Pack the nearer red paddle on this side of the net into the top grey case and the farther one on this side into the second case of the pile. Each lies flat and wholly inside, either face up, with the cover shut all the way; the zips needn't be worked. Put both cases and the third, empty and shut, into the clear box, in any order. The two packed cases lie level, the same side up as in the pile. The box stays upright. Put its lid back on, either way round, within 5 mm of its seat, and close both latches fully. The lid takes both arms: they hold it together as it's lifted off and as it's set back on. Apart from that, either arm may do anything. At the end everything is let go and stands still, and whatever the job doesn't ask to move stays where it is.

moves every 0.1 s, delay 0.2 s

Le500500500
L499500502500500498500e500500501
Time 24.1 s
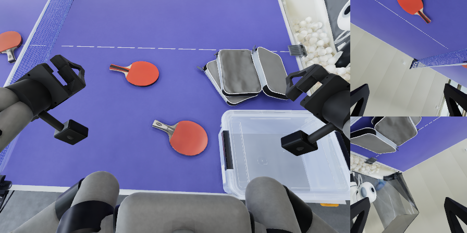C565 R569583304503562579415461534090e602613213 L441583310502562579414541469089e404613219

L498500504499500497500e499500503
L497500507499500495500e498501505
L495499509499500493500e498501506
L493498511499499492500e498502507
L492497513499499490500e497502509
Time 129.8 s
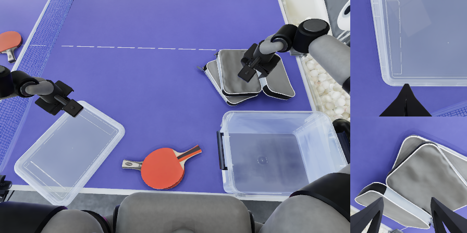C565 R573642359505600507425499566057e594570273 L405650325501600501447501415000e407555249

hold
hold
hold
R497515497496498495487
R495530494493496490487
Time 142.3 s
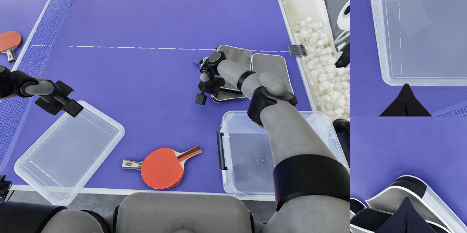C565 R549686362545589489426543551000e554592298 L405650325501600501447501415000e407555249

R500505499
R500505498
R499504498
R499504498e496500500
R500504498
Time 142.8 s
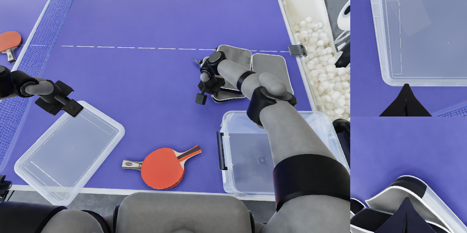C565 R549686362544589489426543551000e554592298 L405650325501600501447501415000e407555249

R500503498
R500503498
R499504498
R499504498
R500504498
R495505499
R489506500500501501500
R482506500505506500500
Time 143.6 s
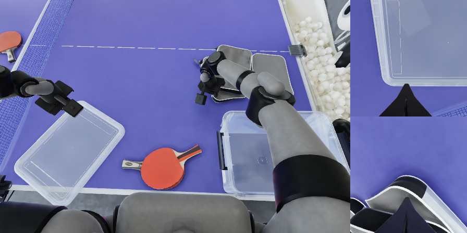C565 R549686362545589490426543551000e553592298 L405650325501600501447501415000e407555249

R476507498508511499500
R471506497509514500500
R466506496510514501500
R459507496510513501500
R455507495510513502500
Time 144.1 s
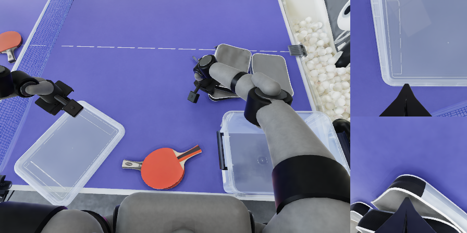C565 R544686365547588494439537570000e551592298 L405650325501600501447501415000e407555249

R453507493510513502500
R453508491510513502500
R467508490505507502500
R467508489504505502500
R465507490507508502500
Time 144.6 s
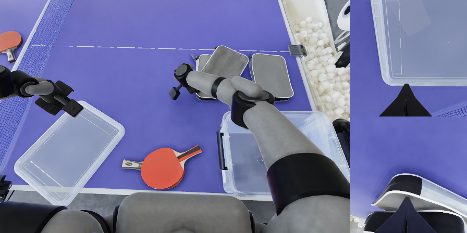C565 R526686367546589502459519589000e543595298 L405650325501600501447501415000e407555249

R465508490506506502500
R459508488506503503500
R461508487507504503500
R466508487505503503500
R465508485504502503500e480506495
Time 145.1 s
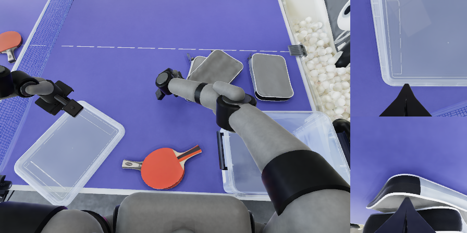C565 R510686365546588511471503596000e534598297 L405650325501600501447501415000e407555249

R463508482505501504500e480507494
R464508481503500504500
R464508478502498505500
R463508476503497505500
R470508477501497504500
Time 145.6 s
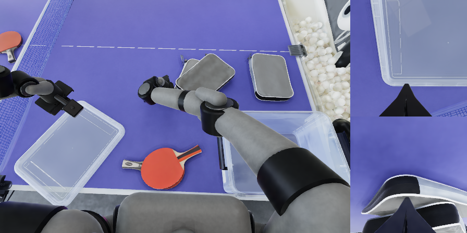C565 R497686362543588520474491596000e526600295 L405650325501600501447501415000e407555249

R473508476500496503500
R476508476500496503500
R477508476499495503500
R478508476498495503500
R487508482498497502500
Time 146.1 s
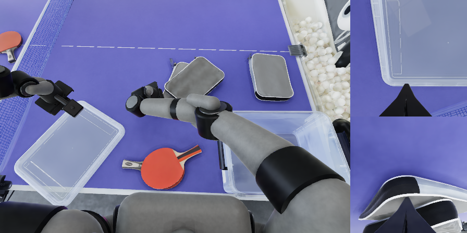C565 R485686356538588530469482593000e524602294 L405650325501600501447501415000e407555249

R495508488497499501500
R501488491496499501500
R505469492495499501500
R515457497494497503514
R525453506495496504510
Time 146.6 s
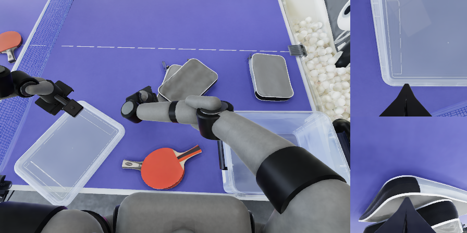C565 R479682348532590528464485592000e529599295 L405650325501600501447501415000e407555249

R537459505492495505518
R540462504491494506509
R541462503490493507516
R541462502489493507512
R541461502490493507517
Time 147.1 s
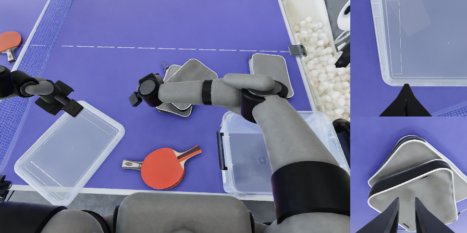C565 R489664348519596520455490589021e550585297 L405650325501600501447501415000e407555249

R540462501490492507511
R539462500490492507517
R538462500490493507512
R524476499494496504507
R512491501
